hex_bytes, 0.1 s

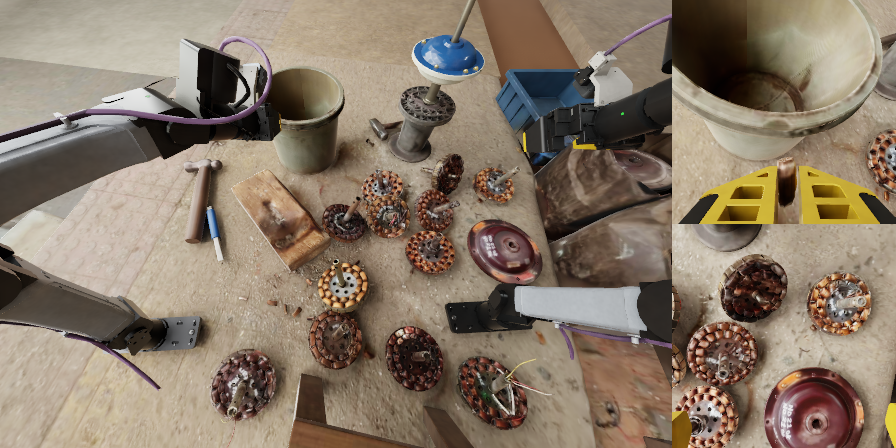R 423 302 332, -2 89 46, 100 -1 7, 93. L -134 354 437, 36 57 74, 93 -22 -28, 6. Camera 617, 2 89 46, 100 -3 0

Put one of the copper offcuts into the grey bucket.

80080080080080080000088D80F85B7FF7FA81AFFF
